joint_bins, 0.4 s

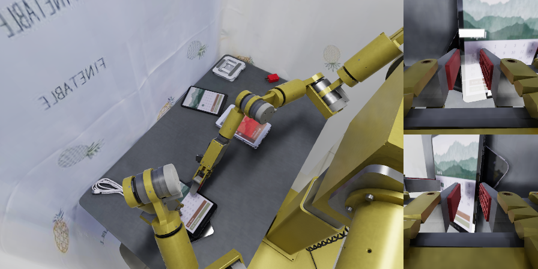R joints -66 112 -156 73 27 -59 -113, 388 199 44, 5 70 -72, 4 -72 -69, 26. L joints -109 -88 115 -115 -26 128 -41, 383 322 46, -7 -17 -98, 2 -99 17, 27. Camera 187 444 876, 32 -44 -84, -82 -58 0

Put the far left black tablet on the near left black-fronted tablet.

119 130 130 127 122 133 124 74 133 132 126 124 128 128 130 74
